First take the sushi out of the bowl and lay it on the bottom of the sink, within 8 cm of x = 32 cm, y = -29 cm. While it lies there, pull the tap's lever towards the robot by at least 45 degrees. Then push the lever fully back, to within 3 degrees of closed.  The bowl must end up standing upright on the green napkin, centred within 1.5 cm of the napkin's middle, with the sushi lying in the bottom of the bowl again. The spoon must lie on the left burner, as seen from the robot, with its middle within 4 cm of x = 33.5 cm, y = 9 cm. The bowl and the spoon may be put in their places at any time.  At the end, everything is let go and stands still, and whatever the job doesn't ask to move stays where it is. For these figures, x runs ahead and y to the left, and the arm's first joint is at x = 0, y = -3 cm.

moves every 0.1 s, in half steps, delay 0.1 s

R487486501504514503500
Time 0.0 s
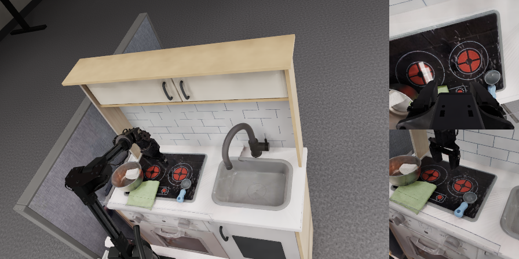C544 R405702418509600498414509551051

R483472501508530503500
R470480503509534505500
R459488506511530504500
R456498505509530505500
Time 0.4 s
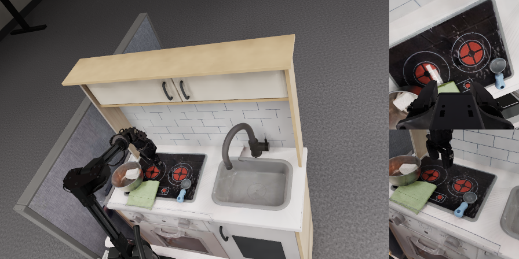C544 R400700418506600498427506569051

R456502505509530505500
R458506504511532504495
R456506505511532504495
R455508503509530505495
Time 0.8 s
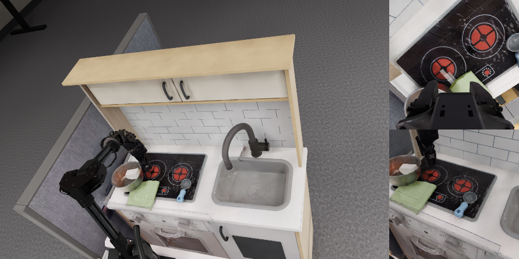C544 R390701420503600504447498585048

R457508502509530505500
R456510501509530505500
R457512502509530505500
R460510503509528505500
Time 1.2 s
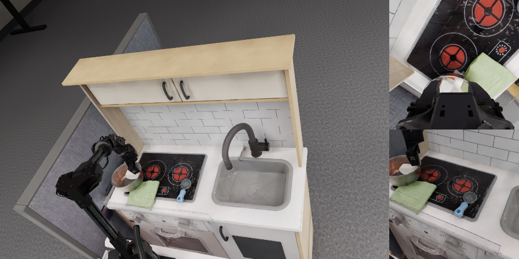C544 R380702421501599511470490595046

R467508500506522504500
R476506500506518504500
R489506501504510500500
R495506503502508499494
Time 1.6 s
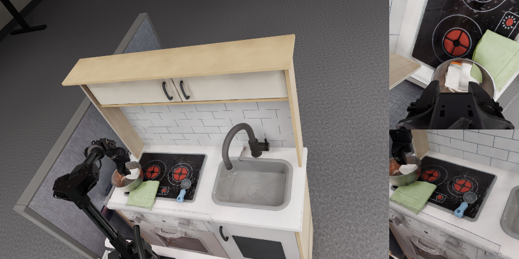C544 R373702421499599514485486598044

R495506503503510501494
R493506503504510500500
R493502503504510500500
R493502503504508500500
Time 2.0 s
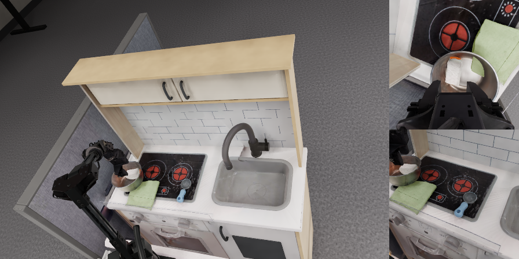C544 R370703421498599515493485599040

R494502505504508500500
R497502504504506498500
R504502503
R508500503
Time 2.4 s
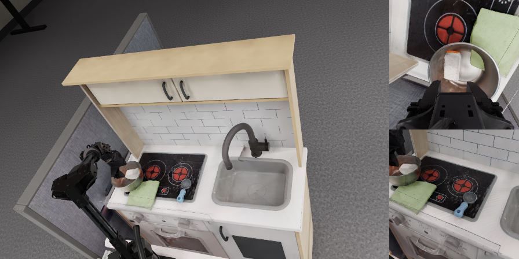C544 R368704421498599515498485599040

R509500505
R511500504
R506500504
R506498504
